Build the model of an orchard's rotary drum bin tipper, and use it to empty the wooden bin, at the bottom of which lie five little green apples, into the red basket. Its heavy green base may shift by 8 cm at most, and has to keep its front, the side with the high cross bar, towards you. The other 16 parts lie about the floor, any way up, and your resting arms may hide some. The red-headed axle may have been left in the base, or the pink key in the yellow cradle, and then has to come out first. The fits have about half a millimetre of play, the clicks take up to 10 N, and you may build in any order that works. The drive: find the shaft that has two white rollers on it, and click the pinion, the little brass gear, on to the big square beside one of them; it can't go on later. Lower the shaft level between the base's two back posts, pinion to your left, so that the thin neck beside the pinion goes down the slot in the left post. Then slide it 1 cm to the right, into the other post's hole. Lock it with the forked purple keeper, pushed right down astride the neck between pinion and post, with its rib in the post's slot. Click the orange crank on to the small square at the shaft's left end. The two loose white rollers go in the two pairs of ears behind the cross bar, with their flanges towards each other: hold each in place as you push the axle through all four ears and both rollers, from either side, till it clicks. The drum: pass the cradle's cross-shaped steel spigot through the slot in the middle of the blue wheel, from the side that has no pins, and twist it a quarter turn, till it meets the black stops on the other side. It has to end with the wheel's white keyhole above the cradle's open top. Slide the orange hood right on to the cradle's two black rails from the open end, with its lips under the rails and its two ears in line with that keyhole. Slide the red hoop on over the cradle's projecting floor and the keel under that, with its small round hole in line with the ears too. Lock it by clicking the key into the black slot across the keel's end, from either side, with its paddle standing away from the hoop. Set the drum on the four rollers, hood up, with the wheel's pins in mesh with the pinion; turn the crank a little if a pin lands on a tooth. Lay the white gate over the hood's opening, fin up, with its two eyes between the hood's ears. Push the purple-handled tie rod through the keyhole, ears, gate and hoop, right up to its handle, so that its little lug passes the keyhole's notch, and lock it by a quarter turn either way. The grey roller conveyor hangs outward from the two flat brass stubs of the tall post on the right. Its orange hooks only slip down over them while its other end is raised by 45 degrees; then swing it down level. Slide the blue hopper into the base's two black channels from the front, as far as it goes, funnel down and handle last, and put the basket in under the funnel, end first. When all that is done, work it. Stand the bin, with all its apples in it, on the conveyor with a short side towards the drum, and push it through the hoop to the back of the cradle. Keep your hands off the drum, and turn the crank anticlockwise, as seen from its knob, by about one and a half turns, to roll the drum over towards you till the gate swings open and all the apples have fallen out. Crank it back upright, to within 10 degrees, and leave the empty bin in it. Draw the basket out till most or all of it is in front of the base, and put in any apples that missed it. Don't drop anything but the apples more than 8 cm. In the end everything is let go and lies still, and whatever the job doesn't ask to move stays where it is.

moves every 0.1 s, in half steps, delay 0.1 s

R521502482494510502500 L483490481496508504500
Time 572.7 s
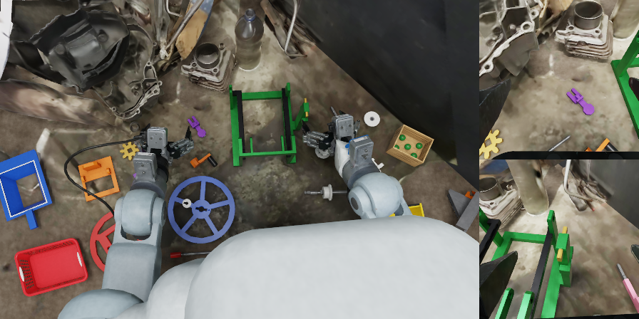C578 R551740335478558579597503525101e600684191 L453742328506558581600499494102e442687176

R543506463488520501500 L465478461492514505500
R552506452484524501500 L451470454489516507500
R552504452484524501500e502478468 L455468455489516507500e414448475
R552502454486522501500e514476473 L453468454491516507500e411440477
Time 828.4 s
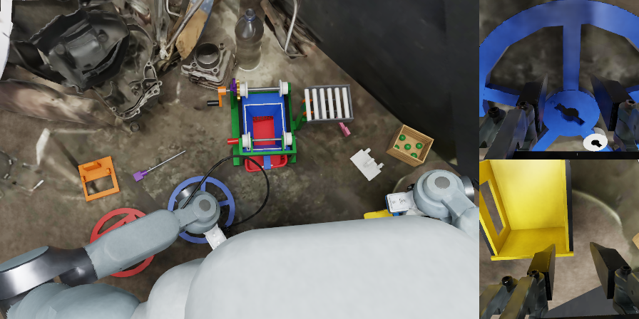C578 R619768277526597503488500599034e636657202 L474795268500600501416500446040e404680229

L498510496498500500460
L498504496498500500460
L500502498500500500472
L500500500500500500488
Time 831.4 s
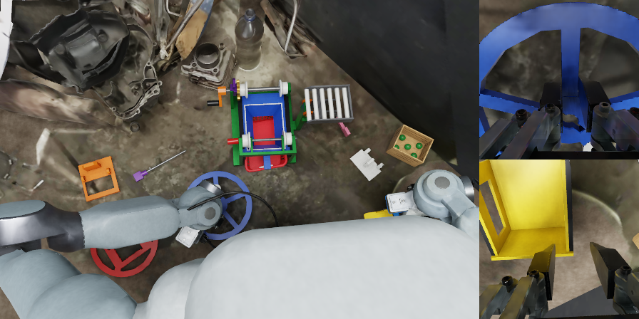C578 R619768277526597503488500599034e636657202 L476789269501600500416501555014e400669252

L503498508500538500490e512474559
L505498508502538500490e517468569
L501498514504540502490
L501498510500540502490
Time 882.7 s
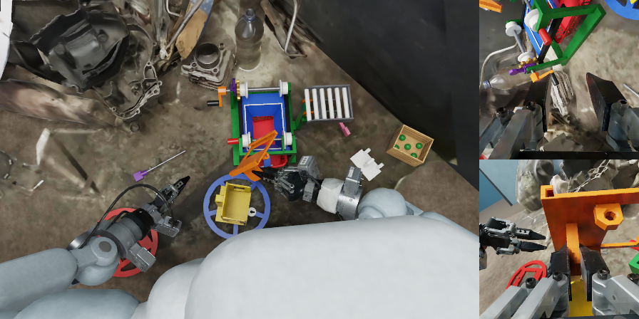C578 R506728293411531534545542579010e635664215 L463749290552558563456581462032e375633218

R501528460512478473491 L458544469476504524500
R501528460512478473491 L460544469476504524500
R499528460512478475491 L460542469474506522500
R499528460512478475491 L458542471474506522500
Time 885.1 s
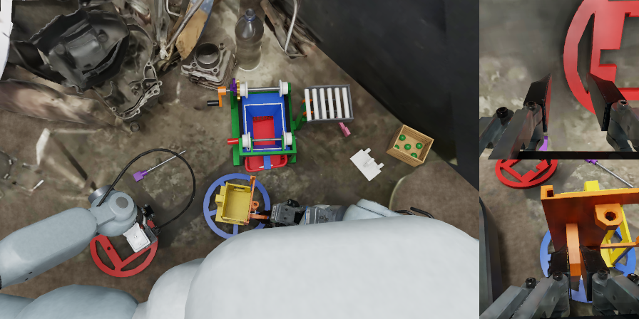C578 R508750268430570511516500599010e637662223 L430785266500600500419500442032e379645227

L496502494
L496502494
L496502494
L496502494
L496502494
L496500496
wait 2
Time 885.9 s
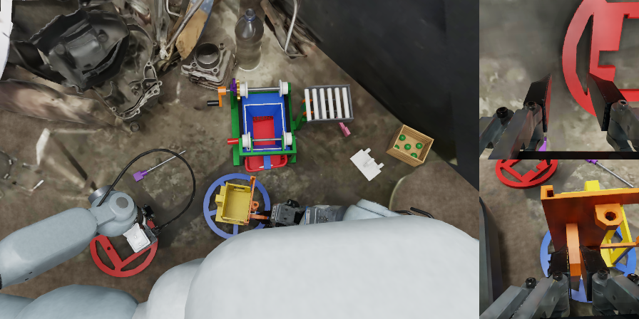C578 R508750267430570511516500599010e637662223 L430785266500600500419500442032e379646227

hold
R498500500
R496500500500498500491
R496506500
R498512504
R500512504
R500508502
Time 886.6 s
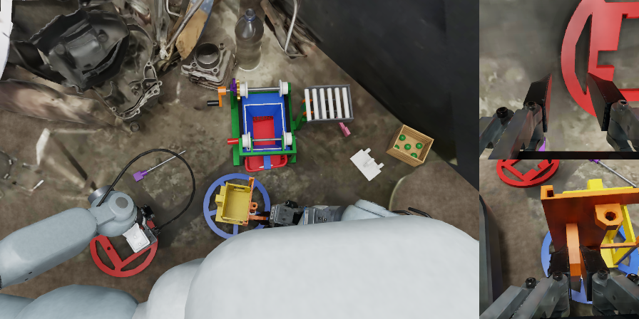C578 R508751267430570510515501599010e637663223 L430785266500600500419500442032e379645227

R500506502
R500506502
R502508502
R502510502
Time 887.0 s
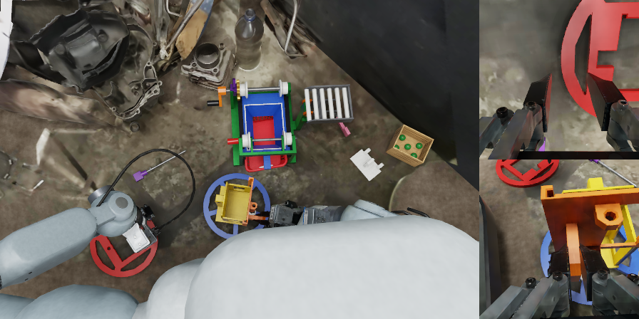C578 R507752267429570510515500599010e636664223 L430785266500600500419500442032e379645227

R502512502
R500500500
R500500500500500500491
hold
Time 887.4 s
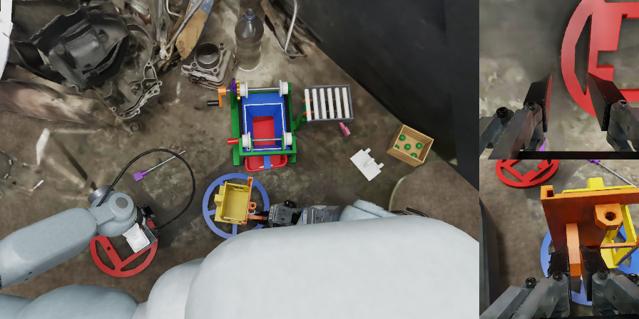C578 R507752267429570510515500599010e636664223 L430785266500600500419500442032e379645227

hold
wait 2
R502498500
R502494500
R500494500
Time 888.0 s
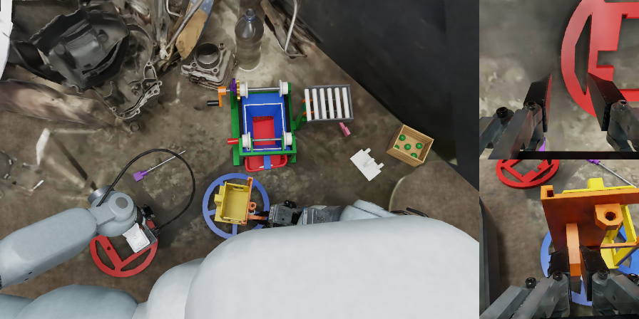C578 R507752267429569510515500599010e636664223 L430785266500600500419500442032e379645227

R498496502
hold
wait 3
R502496504
R504496506500498498491
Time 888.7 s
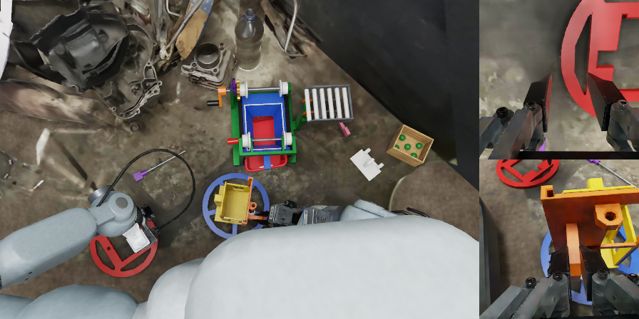C578 R507752267429569510515500599010e636664223 L430785265500600500419500442032e379645227

R502500504
R500502504
R500506500
R500508500
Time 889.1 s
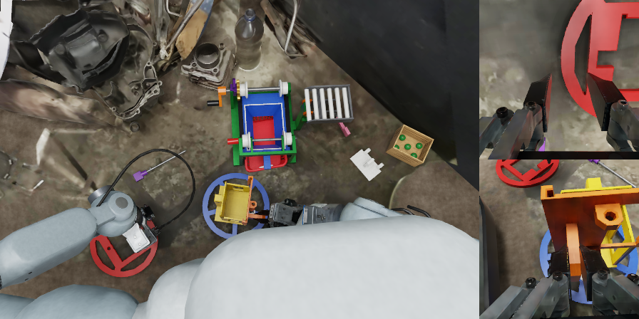C578 R507752268429570510514500599010e636664224 L430785265500600500419500442032e379645227

R500508500
R502508500
R502512500
R500516500
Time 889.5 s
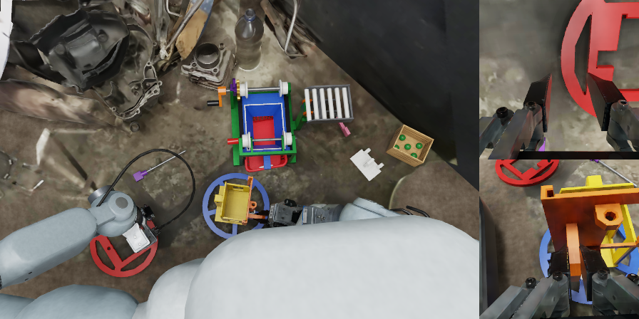C578 R507753268429570510514500599010e636665224 L430785265500600500419500442032e379645227

R502512500
R502512500
R500514500
R500514500
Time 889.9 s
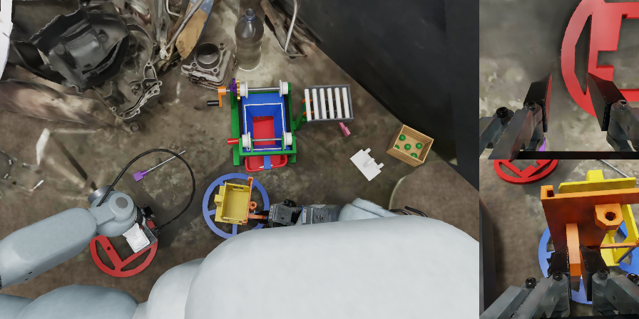C578 R507756268429570510514500599010e635666224 L430785265500600500419500442032e379645227

R502512500
R502514500
R502512500
R500512500
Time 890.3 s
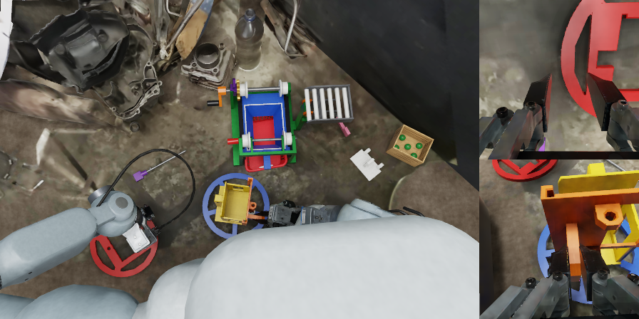C578 R507758268429570510514500599010e634667224 L430785265500600500419500442032e379645227

R500514500
R502512500
R502512500
R500516500
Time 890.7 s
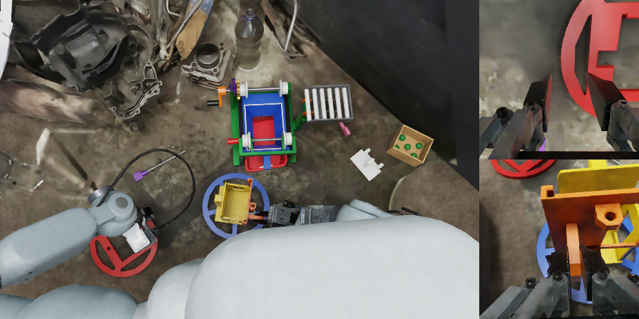C578 R507760268429570510514500599010e633668223 L430785265500600500419500442032e379645227

R500514500
R502512500
R502514500
R500512500
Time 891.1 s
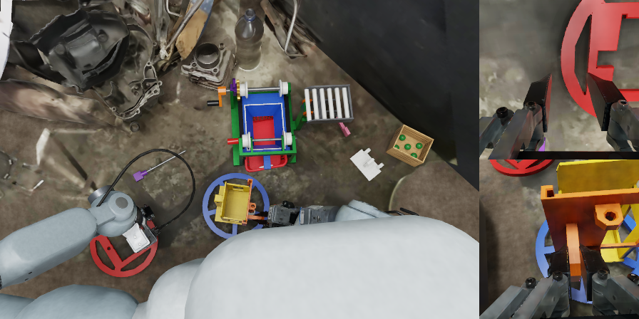C578 R507762268429570510514500599010e633669223 L430785265500600500419500442032e379645227

R500512500
R502514500
R502512500
R500512500
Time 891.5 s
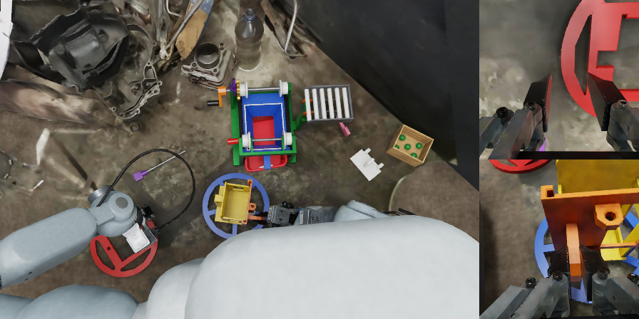C578 R507765268429570510514500599010e632670223 L430785265500600500419500442032e379645227

R500514500
R502512500
R502512500
R500514500
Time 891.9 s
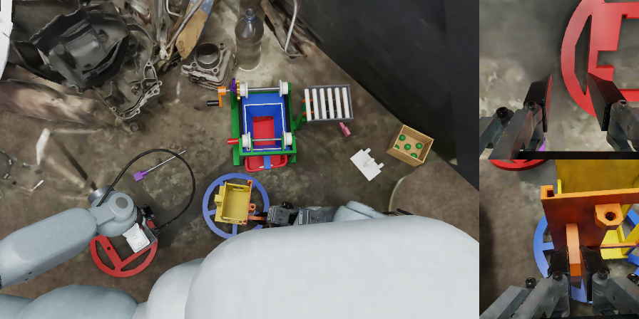C578 R507767268429570510514500599010e631671223 L430785265500600500419500442032e379645227

R500512500
R502512500
R502514500
R500512500
